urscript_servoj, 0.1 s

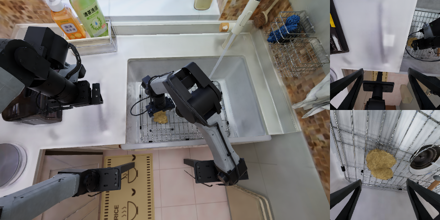R joints 35 145 87 -43 -3 16, 301 -30 -141, -18 -7 -98, 32 -95 0, 97. L joints -6 83 73 -76 -1 -12, 256 228 156, 7 1 -100, 11 -99 0, 96. Camera 77 -12 583, 31 -5 -95, -7 -100 3
servoj([0.6142, 2.5221, 1.5170, -0.7488, -0.0496, 0.2765]) # right
rq_move(4) # right
servoj([-0.0995, 1.4520, 1.2723, -1.3212, -0.0157, -0.2040]) # left
rq_move(5) # left

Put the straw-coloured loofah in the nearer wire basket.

servoj([0.6189, 2.6151, 1.5885, -0.6802, -0.0432, 0.3607]) # right
rq_move(0) # right
rq_move(4) # left
